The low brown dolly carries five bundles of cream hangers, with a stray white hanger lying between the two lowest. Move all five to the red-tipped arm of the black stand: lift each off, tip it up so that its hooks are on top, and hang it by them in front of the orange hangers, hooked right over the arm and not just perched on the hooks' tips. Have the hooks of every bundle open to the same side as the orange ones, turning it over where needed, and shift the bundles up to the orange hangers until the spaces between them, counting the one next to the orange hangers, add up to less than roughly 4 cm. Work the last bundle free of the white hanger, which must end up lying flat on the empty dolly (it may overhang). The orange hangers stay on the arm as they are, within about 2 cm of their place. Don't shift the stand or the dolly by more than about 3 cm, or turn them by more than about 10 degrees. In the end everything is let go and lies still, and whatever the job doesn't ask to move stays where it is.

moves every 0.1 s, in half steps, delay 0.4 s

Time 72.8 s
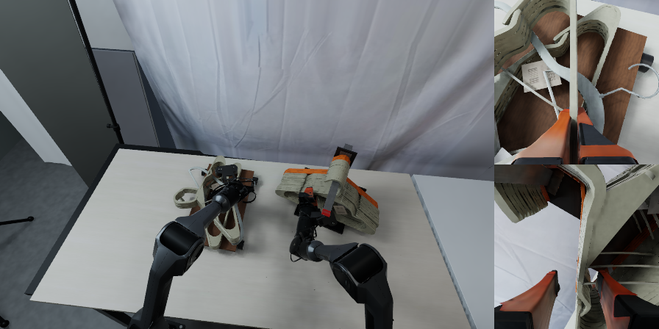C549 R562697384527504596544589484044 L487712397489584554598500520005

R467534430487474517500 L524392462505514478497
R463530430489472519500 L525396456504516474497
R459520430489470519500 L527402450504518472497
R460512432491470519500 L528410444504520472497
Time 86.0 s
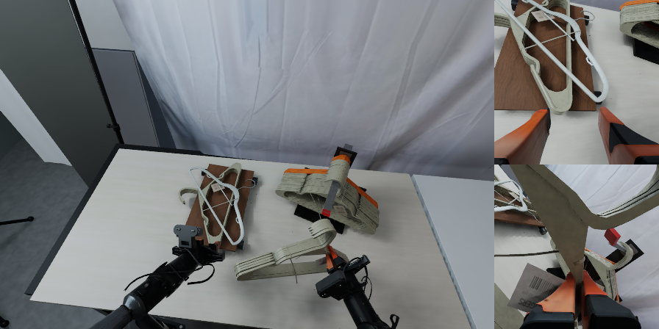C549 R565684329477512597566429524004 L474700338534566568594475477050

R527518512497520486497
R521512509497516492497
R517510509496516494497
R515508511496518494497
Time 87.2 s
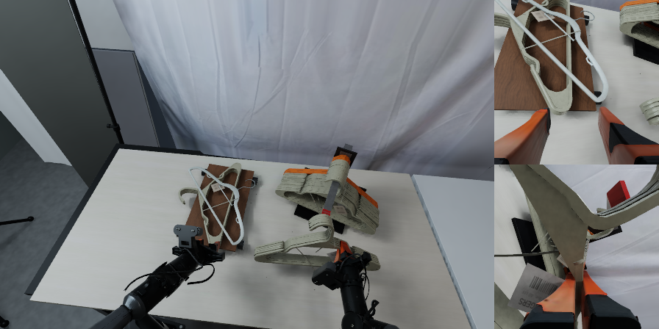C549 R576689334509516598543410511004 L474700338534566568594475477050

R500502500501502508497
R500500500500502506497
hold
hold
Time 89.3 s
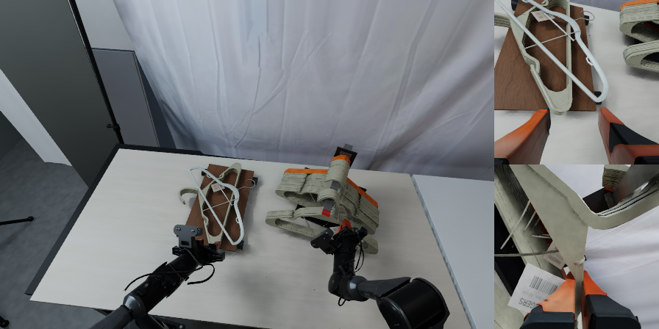C549 R587697359529516594547412501004 L474700338534566568594475477050

R507502518500508498497
R507504518500510498497
R509504515500510496497
R507500510500508496497
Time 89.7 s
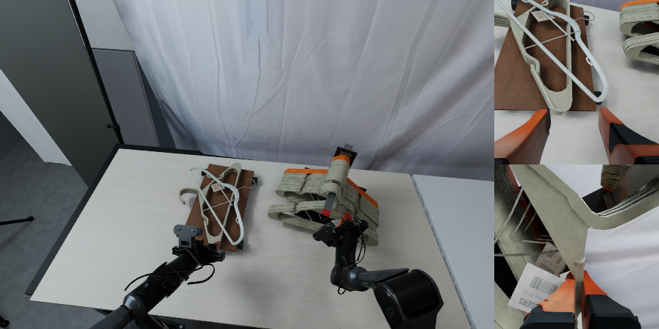C549 R589696365529514595547412499004 L474700338534566568594475477050

R505502510
R505504510
R503502508
R500502504
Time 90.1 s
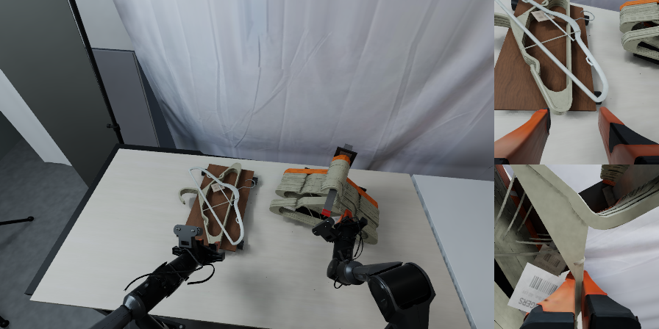C549 R591697368535513593547412495004 L474700338534566568594475477050

hold
hold
hold
hold
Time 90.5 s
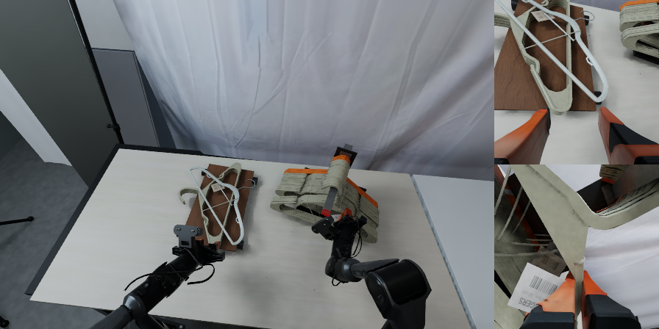C549 R591697369536512593547412494004 L474700338534566568594475477050

hold
hold
R498504500
R498504500
R498504500
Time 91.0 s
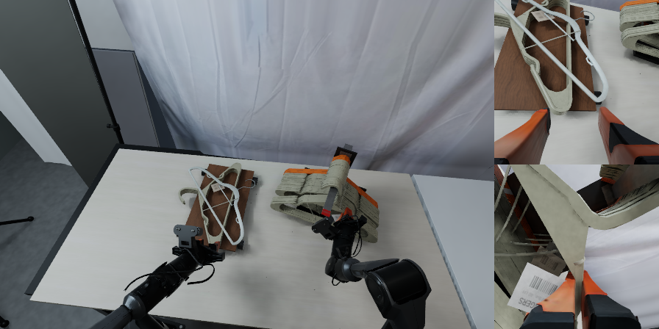C549 R591697369536512593546411494004 L474700338534566568594475477050

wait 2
R498502500500498500531
R498502500500498500531
R495502488500500500521
R496506474
R491510448496502504500
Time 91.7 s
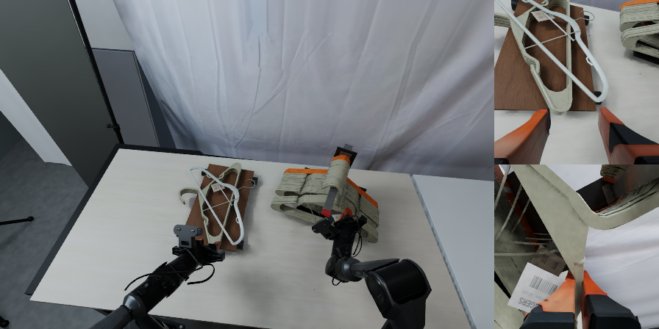C549 R591697369535513593545411495012 L474700338534566568594475477050

R487512423492504505500
R494510432494506506500
R484522441491500511500
R470534446485494515500
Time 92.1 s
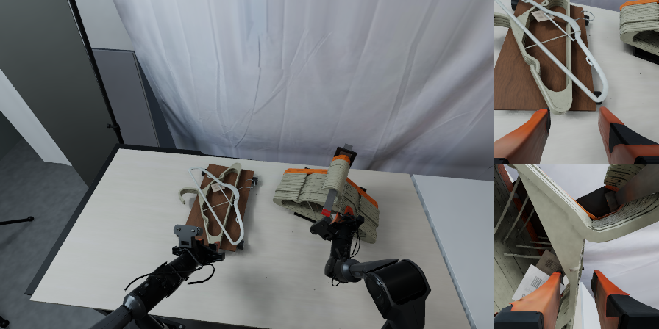C549 R588698367532513594544410497033 L474700338534566568594475477050

R471538452485492517500
R460548464481490521500
R452554473480488527500
R459548479484490525500
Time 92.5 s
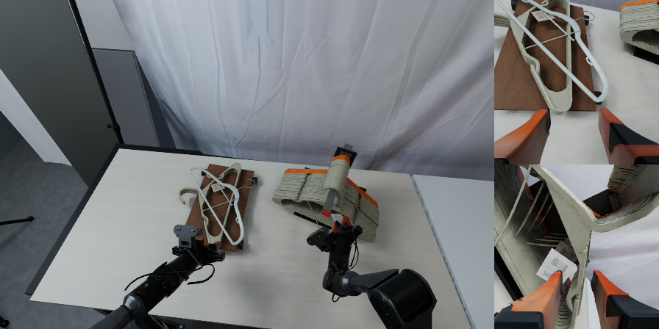C549 R582699358529518594548412502033 L474700338534566568594475477050

R453548485482488527500
R443548492482484529500
R449544493481486523500
R440540502482486525500
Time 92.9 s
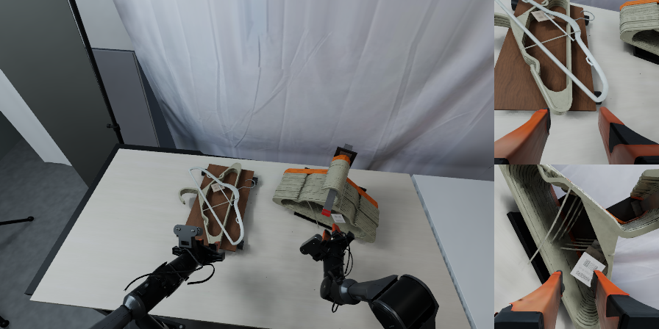C549 R573706354518530594557419515033 L474700338534566568594475477050

R432540506480486529500
R444536506482488525500
R438536508480488527500
R433536512478488531500
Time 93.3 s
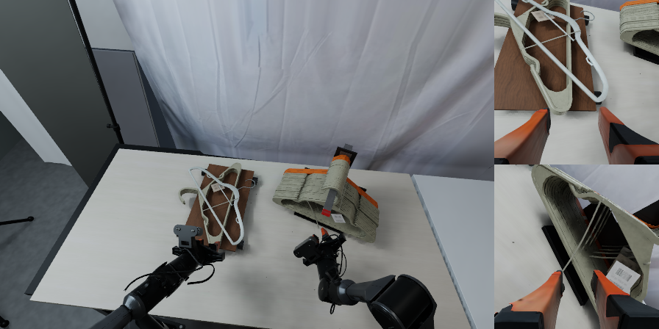C549 R564712354505540592566430527033 L474700338534566568594475477050

R445530512482490527500
R445524516480492527500
R439520522476492530500
R453516519480494525500
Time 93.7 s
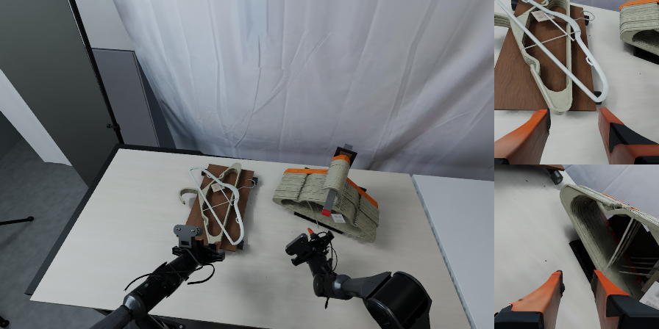C549 R552716356490548587573444539033 L474700338534566568594475477050

R451510521478494525500
R446506528474494528500
R454504525475496524500
R454498527475500522500
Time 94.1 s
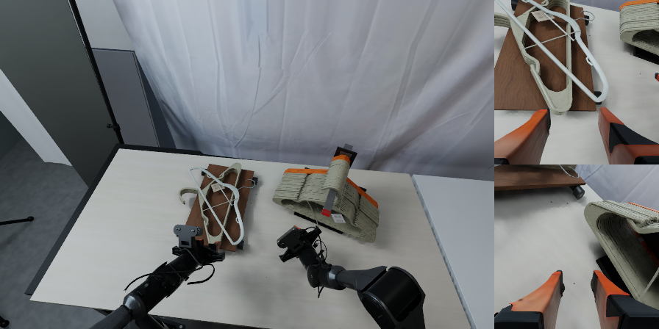C549 R541718359476554581577460550033 L474700338534566568594475477050

R450492531473502522500
R452492533473504522500
R452488533475508518500
R450486535475510516500
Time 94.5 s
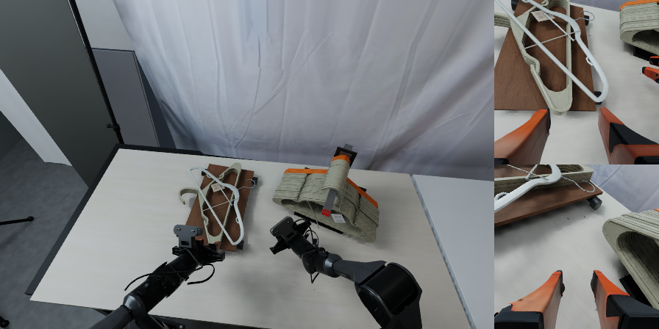C549 R531716364465559573579476557033 L474700338534566568594475477050

R456490529479510511500
R450490525481514509500
R447494519482514507500
R459496517486516505500
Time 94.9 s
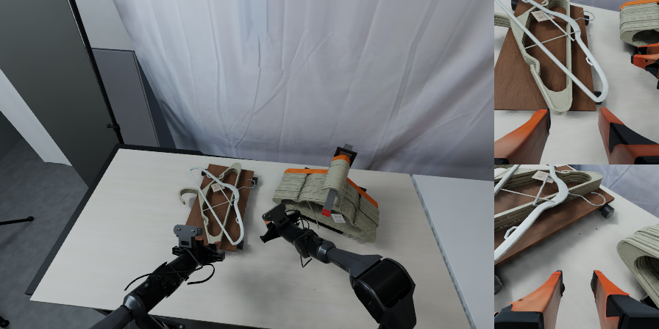C549 R522712371460563567582491557033 L474700338534566568594475477050

R473500510490516505500
R461500515494520502500
R449500515494524502500
R447500517494526504500
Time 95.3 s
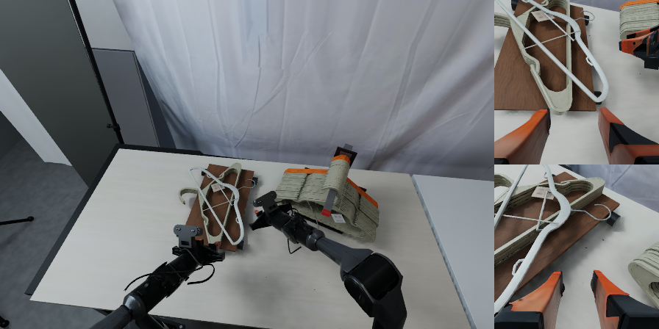C549 R513709376461566564585499552033 L474700338534566568594475477050

R466504508494518502500
R472510504496518502500
R476514504498518500500
R476514502498520502500
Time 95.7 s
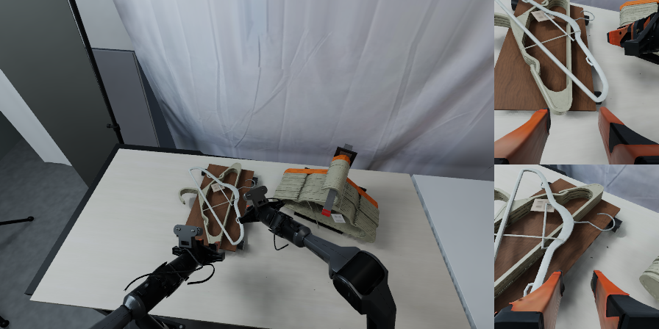C549 R505707379467566568590501543033 L474700338534566568594475477050

R478514499498516502500
R482512499498514502500
R484512499498512500500
R488512501498512500500
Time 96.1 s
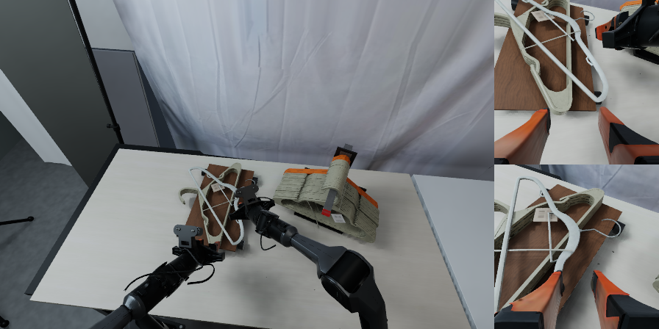C549 R500707380473566570594501535033 L474700338534566568594475477050

R488512501498512500500
R488512501500512500500
R494512498498508500500
R500512498498506500500
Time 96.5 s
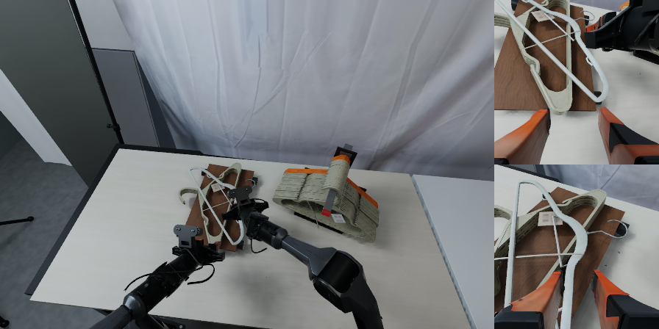C549 R496707380476565572595501531033 L474700338534566568594475477050

R502512498
R504512500
R504512498
R504510498
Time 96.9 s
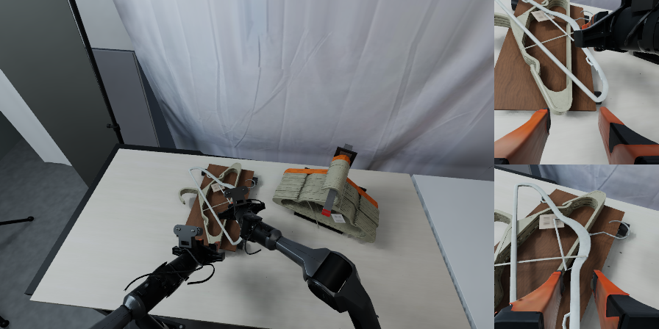C549 R494707380479564574596501527033 L474700338534566567594475477050

R502508498
R502506498
R502504498
hold
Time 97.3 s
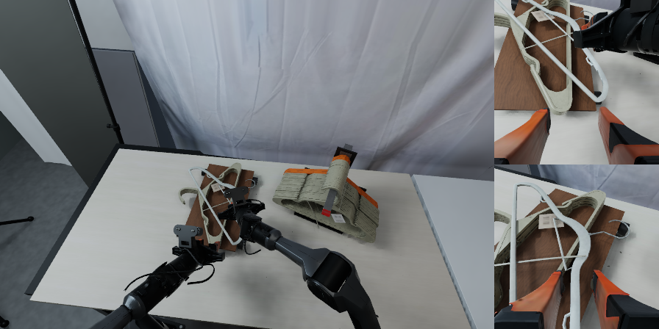C549 R494708380479564574596501527033 L474700338534566567594475477050

hold
R496518502498498500488
R494532506498494502488
R491538509498494502493
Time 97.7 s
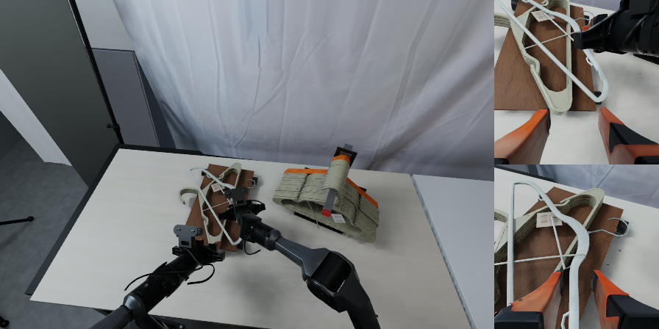C549 R495708380480565574597501526033 L474700338534566567594475477050

R493532508500494502500
R499526510500494502500
R501522510
R503520510
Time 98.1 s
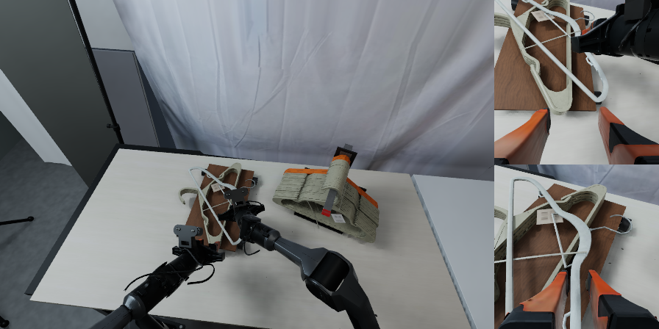C549 R493712380478565573596502527022 L474700338534566567594475477050

R503522510500496500500
R505518508
R505518508
R504518506500496500500
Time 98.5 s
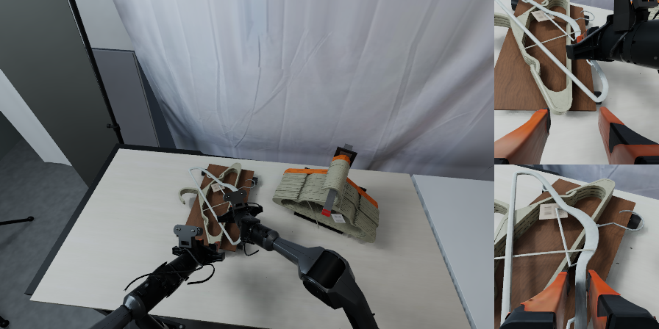C549 R492715381476565572596503529021 L474700338534566567594475477050

R504514506
R504510506
R506508504
R506506504
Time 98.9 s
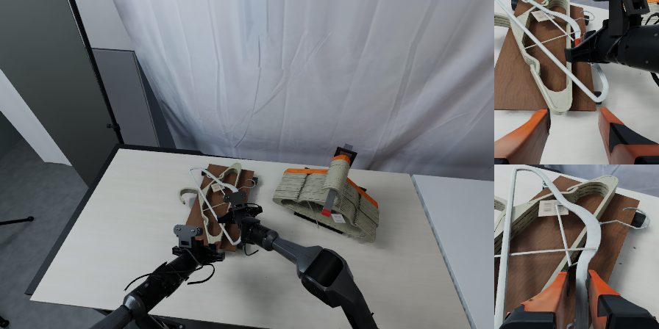C549 R492718382475565572595503531021 L474700338534566567594475477050

R506504504
R506504504
R506504504
R504502502
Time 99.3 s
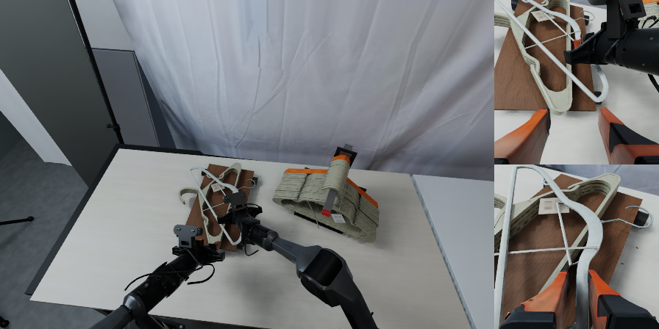C549 R492718382474565572595503531021 L474700338534566567594475477050

hold
hold
hold
hold
